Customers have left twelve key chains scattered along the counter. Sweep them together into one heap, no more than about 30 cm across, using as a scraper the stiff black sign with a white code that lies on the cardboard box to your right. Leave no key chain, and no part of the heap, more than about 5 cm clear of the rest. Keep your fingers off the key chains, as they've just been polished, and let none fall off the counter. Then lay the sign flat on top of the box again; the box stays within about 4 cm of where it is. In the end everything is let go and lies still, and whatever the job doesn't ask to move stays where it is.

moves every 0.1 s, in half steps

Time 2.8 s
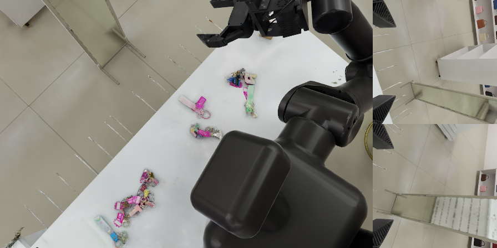C580 R507691358424558528536502593103e622683315 L394690202458559569586502551104e476703147

R510504501496504504460
R523506503493506507460
R548514505486514514460e524528422
R565518508479522521460e529532388
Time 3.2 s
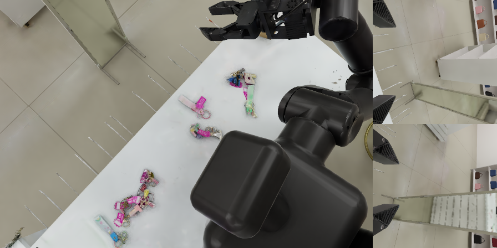C580 R513693359421554529542513590060e623688305 L394690202458559569586502551104e476703147

R579526511473526521475
R581524512475526523486
R584524515475528523500
R584524512473528524500e502504390
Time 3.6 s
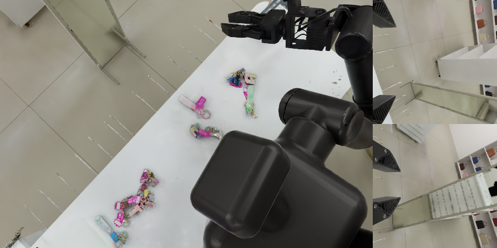C580 R529697360418546534552537577041e624694281 L394690202458559569586502551104e476703147

R582524514473528524500e504494400
R586530512472528523500
R584526512473526524500
R585524514475526526500
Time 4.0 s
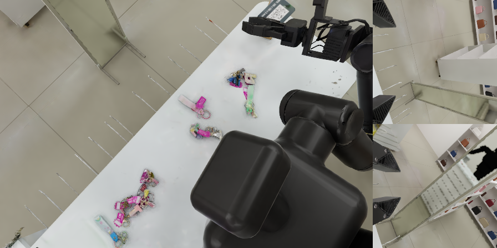C580 R543702362417539540556557560041e623694266 L394690202458559569586502551104e476703147

R585524514473526524500
R585526514473528524500e503478452
R585528514475528523500e507474456
R585532508472526523500
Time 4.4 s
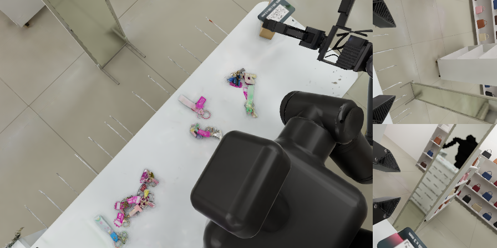C580 R559706364419532549552577537041e623691256 L394690202458559569586502551104e476703147

R583530509472526523500
R585530511473526524500
R583528509473526524500
R585532508472526523500
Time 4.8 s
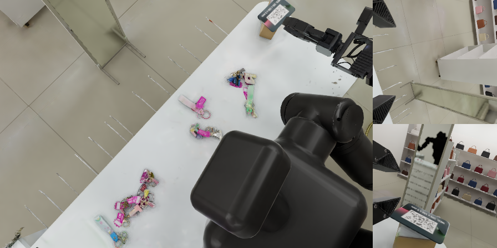C580 R577710367423526558539592510041e625685252 L394690202458559569586502551104e476703147

R583534507472524523500
R582532508473524521500
R571528508476522519500
R561524507480518517500
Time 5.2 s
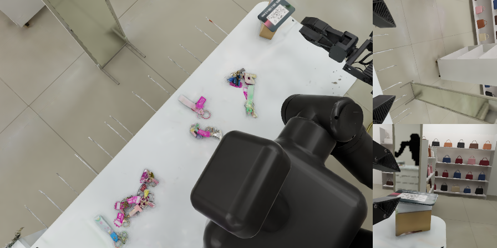C580 R592715368429525566523597488041e628680251 L394690202458559569586502551104e476703147

R541518504487512510500e521464501
R527514501492508506500e521462501
R511510497493502501500
R504506499
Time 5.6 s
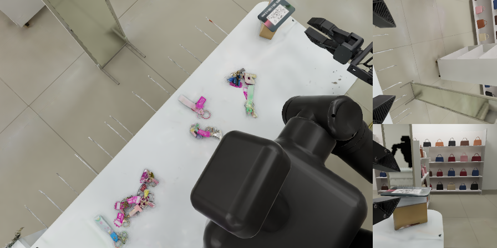C580 R597717369431526568518597482041e631676251 L394690202458559569586502551104e476703147

hold
hold
hold
R497508506503500503491
R493514513507500507491
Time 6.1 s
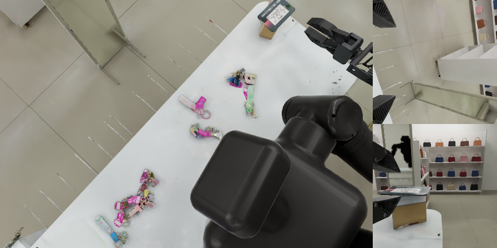C580 R597718369431525568518597482039e631676251 L394690202458559569586502551104e476703147

R480528526514500514494
R472540537518500518500e487548541
R463542543517500523500e489544551
R465544541516498518500
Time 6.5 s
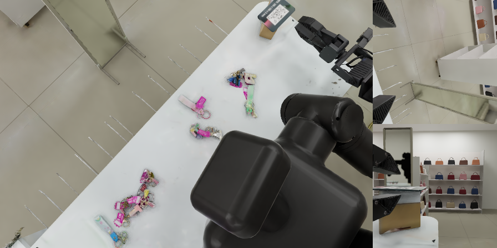C580 R591725377429507570506600496033e628686260 L394690202458559569586502551104e476703147

R463530540511500514500
R462514541506502508500
R465504536e500506528
R470500530e509496525
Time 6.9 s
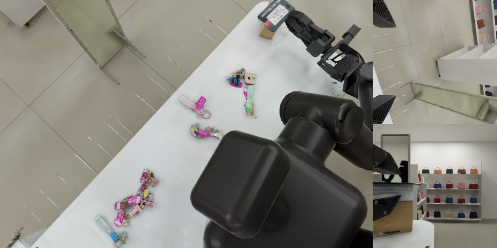C580 R585728385430500571501600500033e626691266 L394690202458559569586502551104e476703147

R476502516
R484502510
R492498506501498501466
R496498501501498501466e506494506
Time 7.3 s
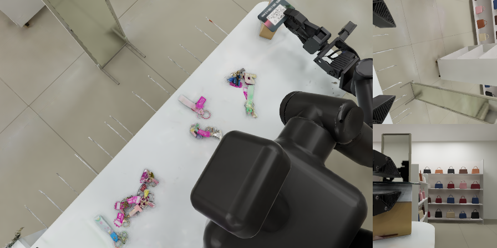C580 R582728387429500570500600500013e626691268 L394690202458559569586502551104e476703147

R497500500500500500477
hold
hold
hold
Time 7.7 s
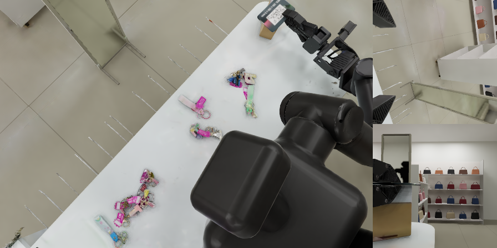C580 R582728387429500570500600500003e627690268 L394690202458559569586502551104e476703147

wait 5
R501492499
R503482497
R504460490501496493497
R503438483501492487497e537444486
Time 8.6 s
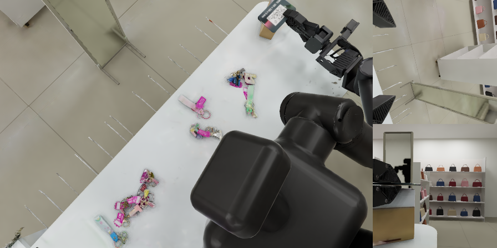C580 R582724385428503569504600499003e629687267 L394690202458559569586502551104e476703147

R498442479501484476497e545426491
R491464472501478465497
R489466472503478463497
R487466470503478463497
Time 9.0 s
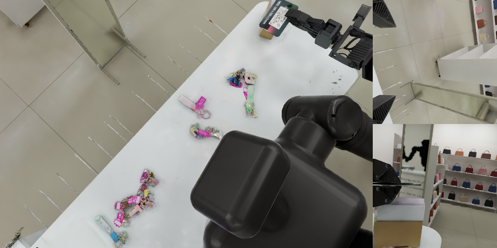C580 R580717379422522558528596501003e636673266 L394690202458559569586502551104e476703147

R486468472503478463497e530420507
R487468473503478463497e528418511
R487472470501478462497
R486472472503476463497
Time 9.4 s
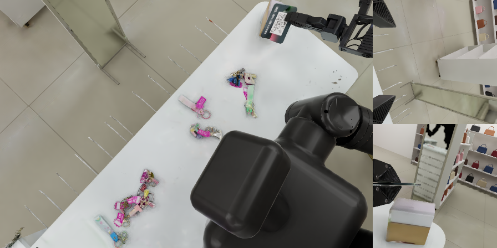C580 R578713373422543546552585508003e641658267 L394690202458559569586502551104e476703147

R486476472501476465497
R486480472501478465497
R483484472501478465497
R483486472501476465497
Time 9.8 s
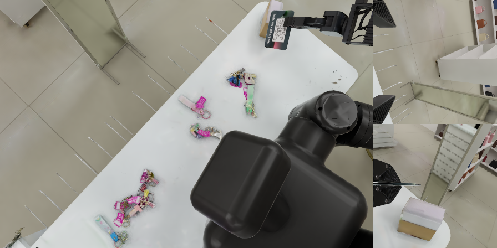C580 R576711367431563534571568518003e643646271 L394690202458559569586502551104e476703147

R483492472501476465497
R483496472501476465497
R483500469500476463497
R481502470500476463497
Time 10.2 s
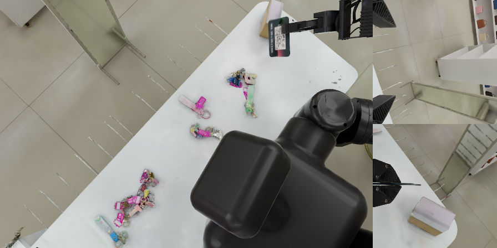C580 R575712361446581524583547530003e643635277 L394690202458559569586502551104e476703147

R480508469501476465497
R483512469501476465497
R481518468500476463497
R481522468498476465497
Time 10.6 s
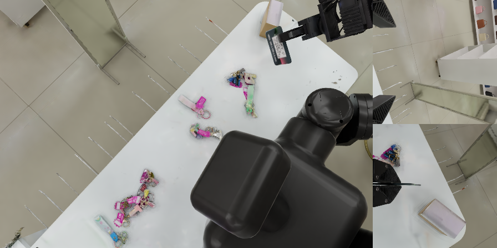C580 R573715355467593518587523544003e641626287 L394690202458559569586502551104e476703147

R480524469500476466497
R481526470501476465497
R480528466498476465497
R480528466497476466497
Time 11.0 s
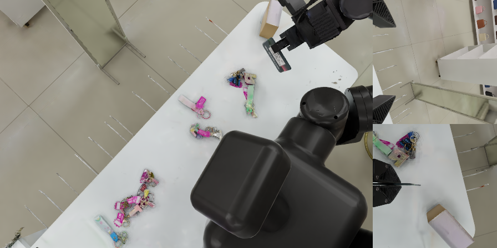C580 R571721349490598515582499557003e636620302 L394690202458559569586502551104e476703147

R481530468498476465497
R480534466498476465497
R481550468497480472497
R484562473497482477497
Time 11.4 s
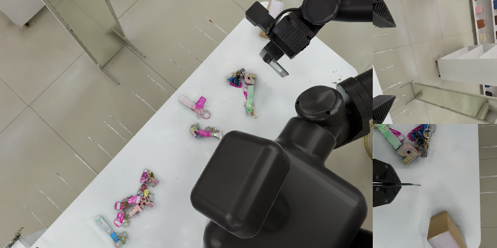C580 R568729345512598516570480568003e627621320 L394690202458559569586502551104e476703147

R491556480496490487497
R493548487
R497532497
R497520494
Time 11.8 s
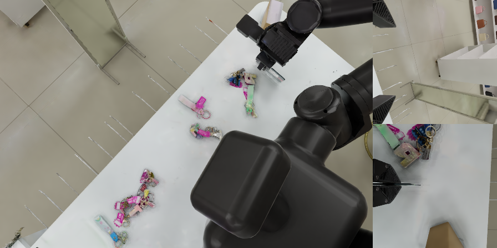C580 R568737343516598515567479571003e623625327 L394690202458559569586502551104e476703147

R497510497
R496506499
R494504500
R496502499
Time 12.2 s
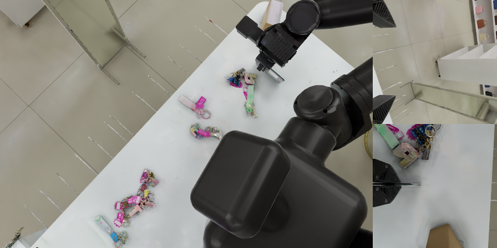C580 R568738343515598514568479571003e622626328 L394690202458559569586502551104e476703147

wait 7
R497498500
R497498500
R487498487
R480498475
R467498456
R460500444
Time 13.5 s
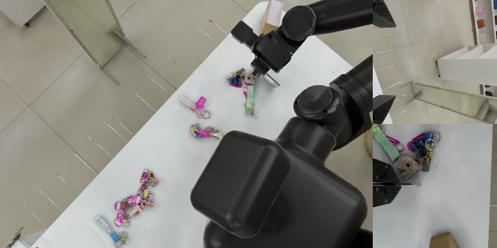C580 R563738337515598515568479570003e621628330 L394690202458559569586502551104e476703147

R454502435
R454500435
R456500434
R456500434
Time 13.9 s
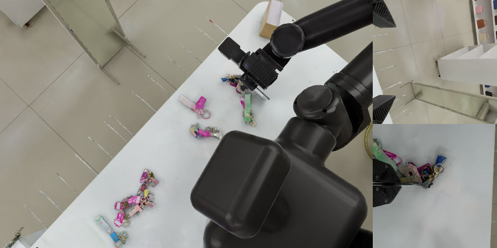C580 R555738326515598515568479570003e616635336 L394690202458559569586502551104e476703147

R454500432
R453502431
R453502428
R452502424496496501497
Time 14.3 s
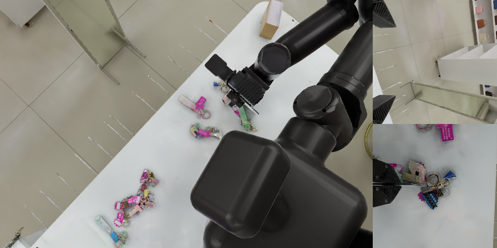C580 R544738312515598515568479570003e605649344 L394690202458559569586502551104e476703147

R454500435
R452498438
R446496438503494500497e322480555
R500500500500500500497
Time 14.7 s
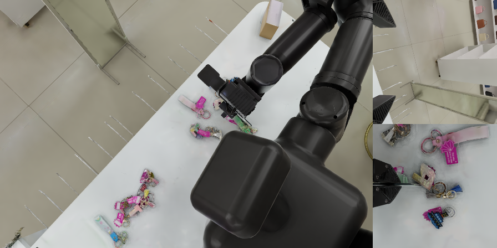C580 R539738304514598511569482570003e596654348 L394690202458559569586502551104e476703147

R500500500500500500497
R497502503500508500497
R496500493
hold
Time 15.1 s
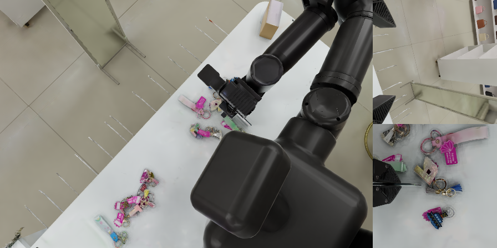C580 R539739304514598511570482569003e596653348 L394690202458559569586502551104e476703147

hold
R504496496501496499497
R507492493501492499497
R506490494503492500497
R504490496503492500497
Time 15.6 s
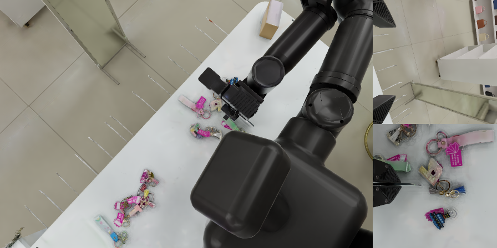C580 R540738303514598512567481572003e595652349 L394690202458559569586502551104e476703147

R500492500503494500497
R499496501
hold
hold
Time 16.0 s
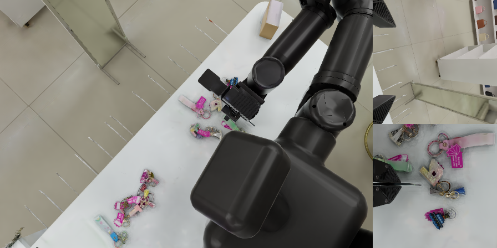C580 R540737303514598514565481573003e593651350 L394690202458559569586502551104e476703147

hold
hold
hold
Re500500500
Re500500500
Re500500500
Re500500500
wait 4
R500506497
R500512497503500497497
R491510483
R479502476
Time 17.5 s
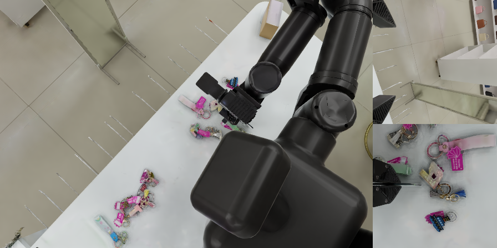C580 R539738301515598515566479572003e584652352 L394690202458559569586502551104e476703147

R469500458
R462500445500496500497
R457500441500492500497
R457500441500494500497
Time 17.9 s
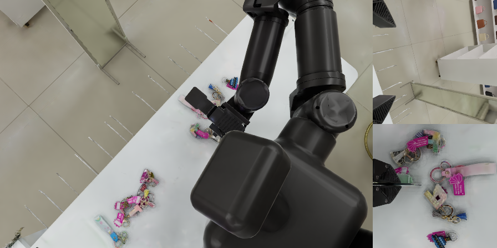C580 R531738290515598515565478573003e558652353 L394690202458559569586502551104e476703147

R452500444
R450500445
R449500444499496501497e391498457
R447500442e399496451
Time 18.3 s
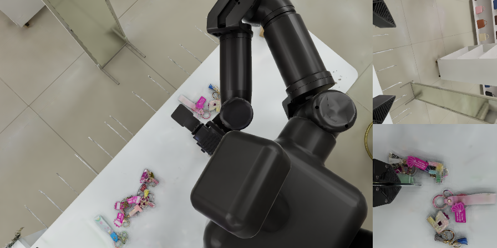C580 R522738279516598515563478574003e534653345 L394690202458559569586502551104e476703147

R443498447
R443500444
R450500439499496501497e423496441
R452500438e426486438
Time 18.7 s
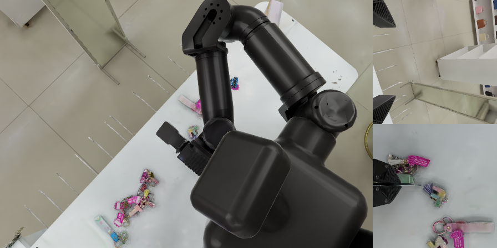C580 R512738267515598515562478575003e519654335 L394690202458559569586502551104e476703147

R447498442501496504497
R450500439500496503497
R457500438500496500497
R457500435500496500497
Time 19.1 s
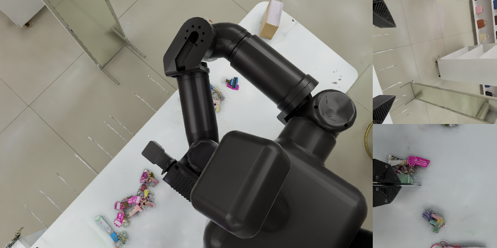C580 R503738256514598517560478577003e508655323 L394690202458559569586502551104e476703147

R457500435494494503497
R457498435493494504497
R457498435487496507497
R459498434482496513497
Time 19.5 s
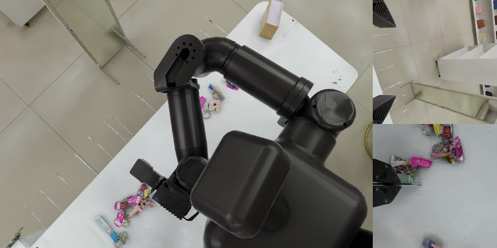C580 R494738243508599511558486581003e504658315 L394690202458559569586502551104e476703147

R459498437476500516497
R463500435472504517497
R459500437470508521497
R463502438469508520497
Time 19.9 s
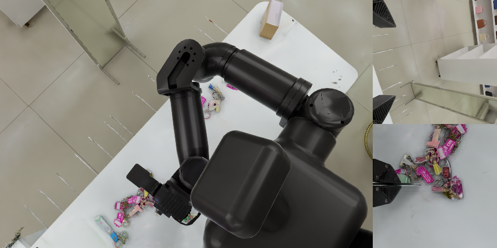C580 R484738229492599491560512579003e505664315 L394690202458559569586502551104e476703147

R474504452476506516497
R484506468484504510497e506514500
R501482493497502500497
R513458515507500493497
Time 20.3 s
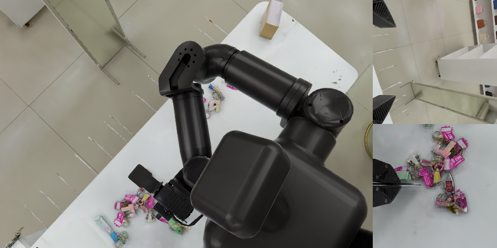C580 R483736225489598484562519576003e506666316 L394690202458559569586502551104e476703147

R514438534507500496497
R521434552506500497497
R532460576
R537486593501498499497
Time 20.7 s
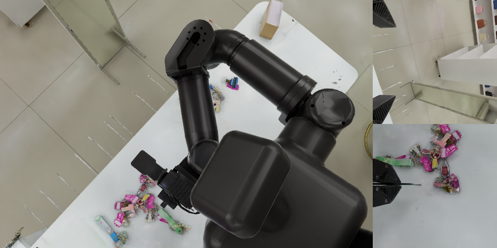C580 R489727238491599488561515578003e511659325 L394690202458559569586502551104e476703147

R546500604e578460594
R546500604503500497497e588454590
R544498609507500499497
R544498606
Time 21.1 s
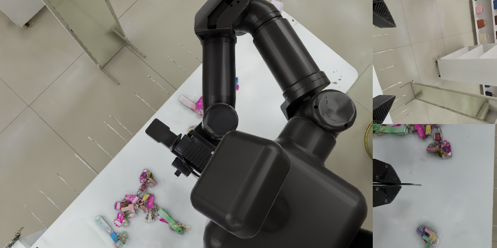C580 R499727259493599490561512579003e531652343 L394690202458559569586502551104e476703147

R546498604503500497497
R546500604
R546500604504502499497
R547500606
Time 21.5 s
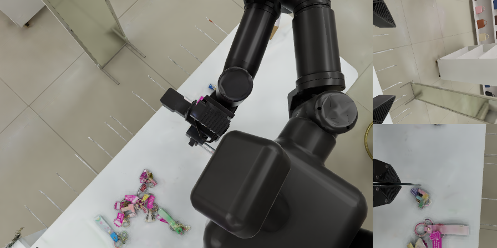C580 R509727280495600492559509580003e560646353 L394690202458559569586502551104e476703147

R547498606503502497497
R543498607
R542500609504504499497
R542500609504502499497
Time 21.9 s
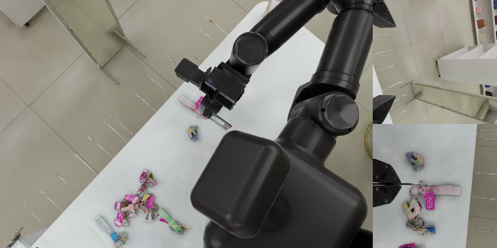C580 R519726301497600495559506581003e590645351 L394690202458559569586502551104e476703147

R543500607
R544500609504504499497
R544498609504504499497
R543498607504502499497
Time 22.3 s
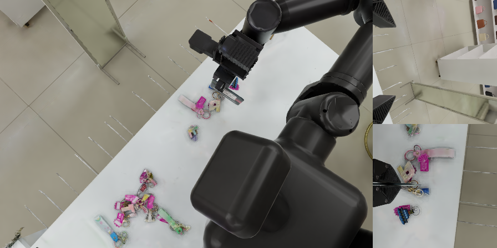C580 R529727322499600497558503581003e606646344 L394690202458559569586502551104e476703147

R543498607
R543498607504502499497
R537498593
R530498578
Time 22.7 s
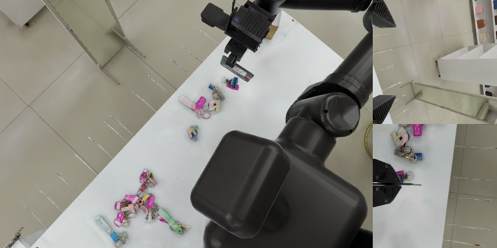C580 R538727342500600499558501582003e612647340 L394690202458559569586502551104e476703147

R521498552
R513496535501502499497
R504498516
R500498506
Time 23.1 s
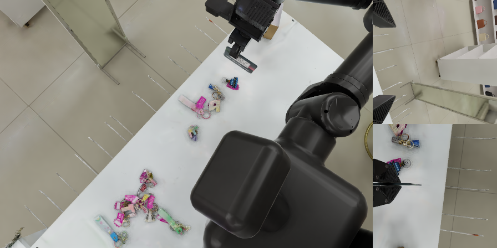C580 R540726347501600500558500581003e612647340 L394690202458559569586502551104e476703147

hold
hold
R496500501504500499497
R492502503508500494497
R482508499517500486497
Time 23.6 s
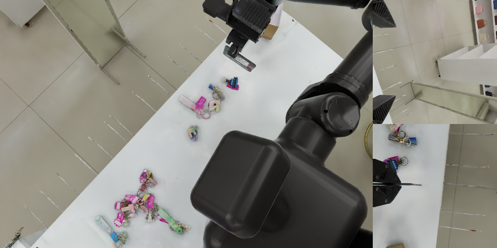C580 R538727349504600506559493580003e610646342 L394690202458559569586502551104e476703147

R473516496524500481497
R476542485517496486497
R484564482508496491497
R496554482
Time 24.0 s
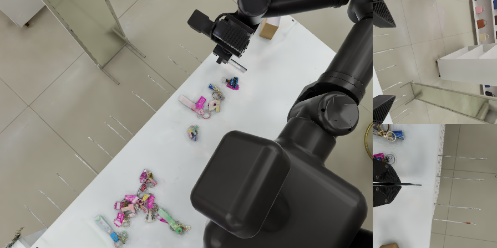C580 R534735348512598517557479579003e601646347 L394690202458559569586502551104e476703147

R499538484
R489518477
R481506468
R470502453
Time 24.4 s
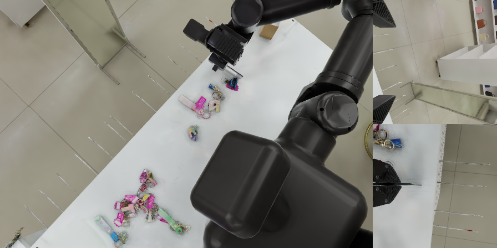C580 R530738343513598517558479579003e596646349 L394690202458559569586502551104e476703147

R463504444499496499497
R460502438499494499497
R461502439
R460502438497496500497
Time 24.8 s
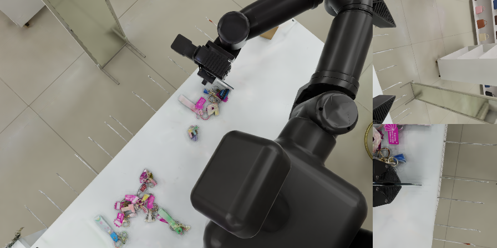C580 R522738331513598517556479580003e585646352 L394690202458559569586502551104e476703147

R460502438
R460502441500496500497e424486512
R457502441500494500497e418480509
R459498445500494500497
